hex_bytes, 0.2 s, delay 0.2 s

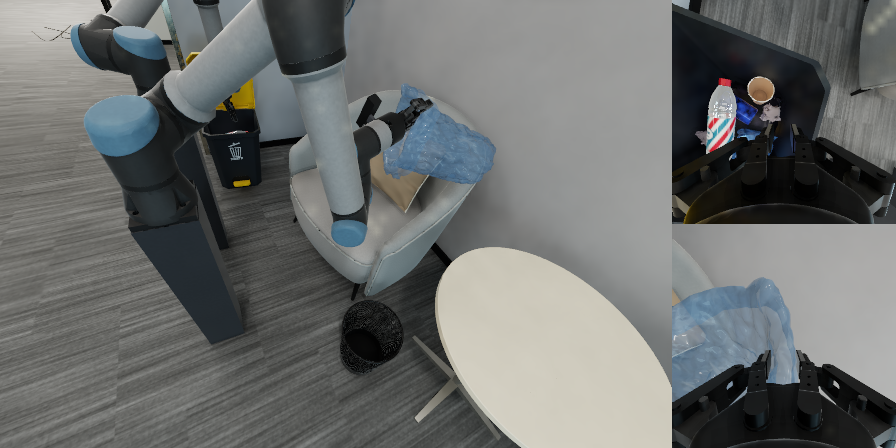R 261 286 689, 75 -17 64, 14 -91 -40, 32. L -510 774 1482, 26 96 -4, 56 -18 -81, 23. Camera 1242, 8 74 67, 99 -11 0

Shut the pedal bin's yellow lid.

5E77185D98EE6A28E4FFF800800800800800800B9F
